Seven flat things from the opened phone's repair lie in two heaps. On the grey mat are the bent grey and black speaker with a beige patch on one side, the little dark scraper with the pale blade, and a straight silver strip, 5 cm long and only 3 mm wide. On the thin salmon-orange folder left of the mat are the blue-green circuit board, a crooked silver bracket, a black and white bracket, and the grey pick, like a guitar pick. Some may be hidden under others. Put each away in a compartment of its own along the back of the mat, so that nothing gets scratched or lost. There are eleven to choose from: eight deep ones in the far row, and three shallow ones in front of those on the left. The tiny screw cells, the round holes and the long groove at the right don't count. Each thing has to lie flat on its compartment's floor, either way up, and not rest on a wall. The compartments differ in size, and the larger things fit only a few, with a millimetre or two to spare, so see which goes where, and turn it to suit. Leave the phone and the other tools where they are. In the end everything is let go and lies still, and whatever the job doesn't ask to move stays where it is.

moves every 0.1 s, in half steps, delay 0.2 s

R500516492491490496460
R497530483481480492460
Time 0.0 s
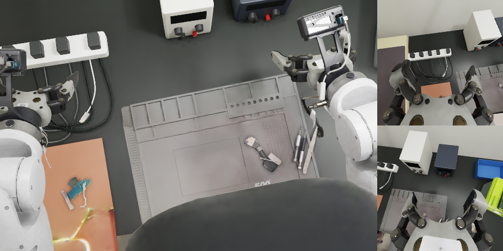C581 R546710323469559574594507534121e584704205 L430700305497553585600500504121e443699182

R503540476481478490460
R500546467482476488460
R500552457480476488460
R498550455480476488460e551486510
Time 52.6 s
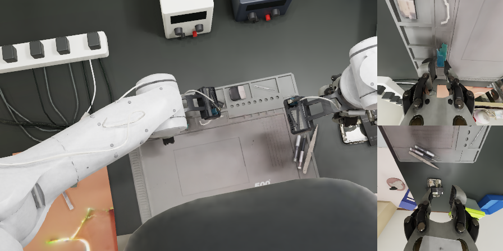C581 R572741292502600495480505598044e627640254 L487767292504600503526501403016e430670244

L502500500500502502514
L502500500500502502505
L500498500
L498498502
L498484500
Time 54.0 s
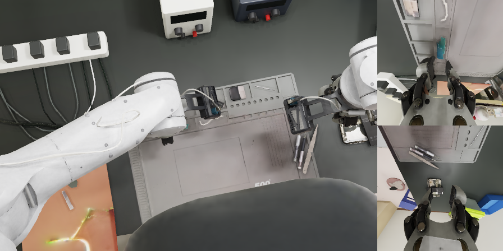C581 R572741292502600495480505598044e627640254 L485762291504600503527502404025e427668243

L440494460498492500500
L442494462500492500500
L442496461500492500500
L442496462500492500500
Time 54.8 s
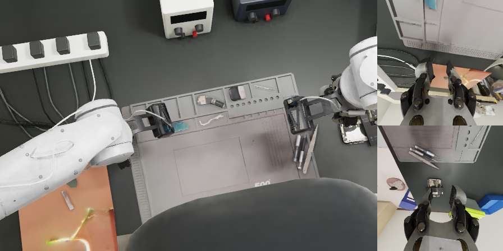C581 R572741292502600495480505598044e627640254 L462759278504600503538502408028e405663230

L441502458498492500500
L441502458498492500500
L464502473
L470504476500496502500
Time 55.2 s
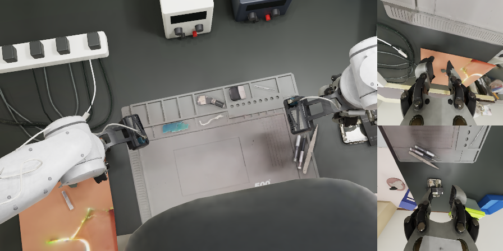C581 R572741292502600495480505598044e627640254 L449759271504600504543502410028e396659222

L468504476500496500500
L461506472
L479504482498498500500
L487506485498498500500
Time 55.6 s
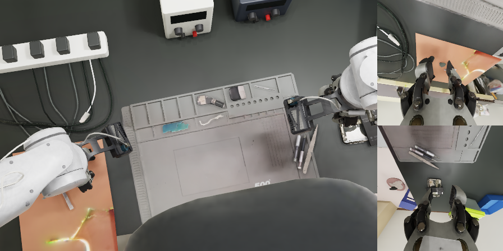C581 R572741292502600495480505598044e627640254 L443759267504600504546502411028e392657216

L485506485
L483506483498498500500
L487506485
L488506488500498500500
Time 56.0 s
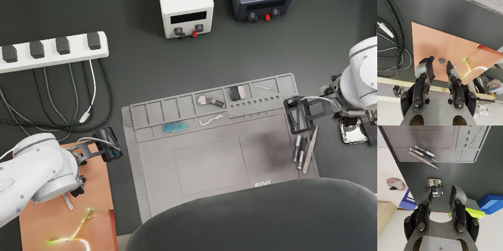C581 R572741292502600495480505598044e627640254 L438760264504600504548502412028e390655213

L488506488e497504483
L488506486
L490504488498498500500
L495502495
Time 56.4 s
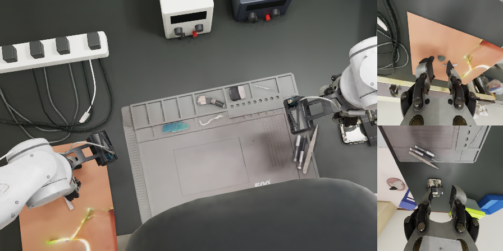C581 R572741292502600495480505598044e627640254 L435761262503600504549502413028e389655211

hold
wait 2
L500514498
L500524498500498500500
L501524496
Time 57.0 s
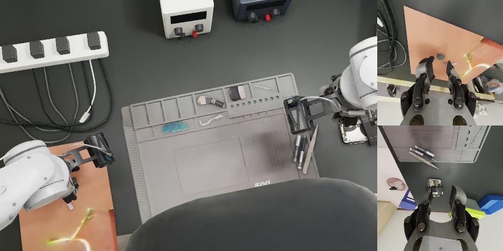C581 R572741292502600495480505598044e627640254 L434762261503600504549501413028e389655210

L501520496
L500516498
L500514498
L501516496
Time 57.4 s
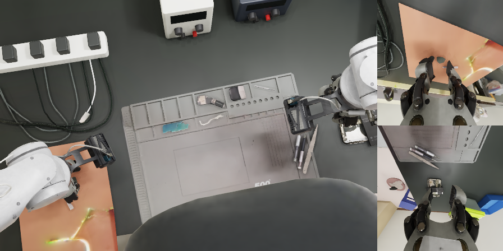C581 R572741292502600495480505598044e627640254 L434766261503600504550501413028e390657210

L501518496
L503516496
L502508498
L500504498
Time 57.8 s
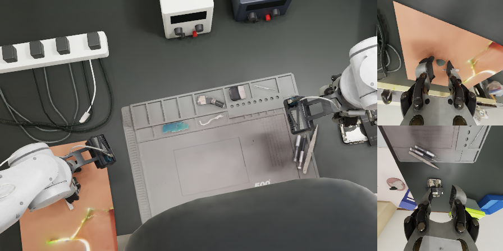C581 R572741292502600495480505598044e627640254 L434768261503600504550501413028e391658211

hold
hold
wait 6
L502502500500498500488
L502502500500498500488
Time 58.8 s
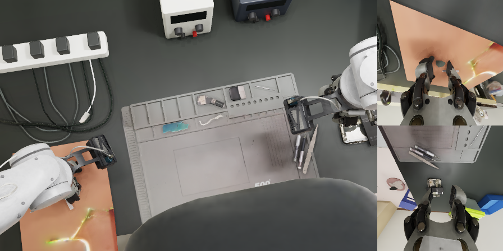C581 R572741292502600495480505598044e627640254 L434769261503600503550501413028e391659211

L500502500500500500493
hold
hold
hold
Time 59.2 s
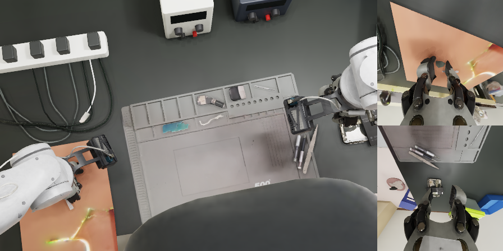C581 R572741292502600495480505598044e627640254 L434769261504600503550501414021e391658211

L498486500500500500506
L498468500
L516462521500502500500
L536466546502506500500
L552476557502510498500
L550482556502508498500
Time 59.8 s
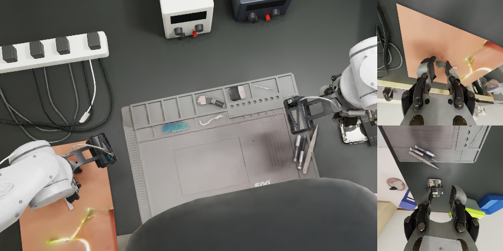C581 R572741292502600495480505598044e627640254 L436765262503600502550501413021e391658212

L548486556502508500500
L548488556502508500500
L550490556502508498500
L548492556500508500500
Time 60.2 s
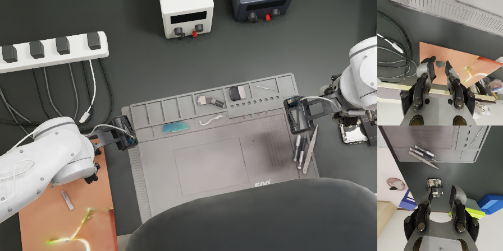C581 R572741292502600495480505598044e627640254 L445762271503600503545501411021e396660220

L548494556500508500500e545522539
L550494556502508498500e546522535
L549500552502506498500
L549502550500508500500
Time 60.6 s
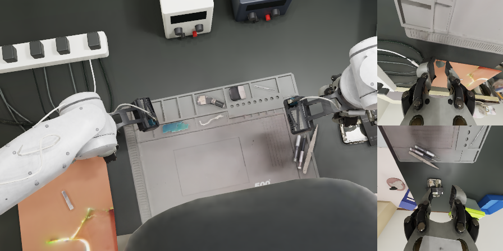C581 R572741292502600495480505598044e627640254 L457761283504600503539501408021e406664230

L545502551500508500500
L540502546502506500500
L530502536
L523506527500504500500
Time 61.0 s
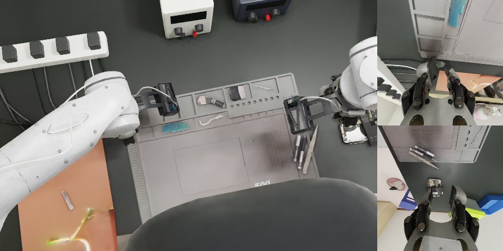C581 R572741292502600495480505598044e627640254 L466762292504600502534501406021e415667237

L516510521
L513510519
L510508514500504500500
L510508512
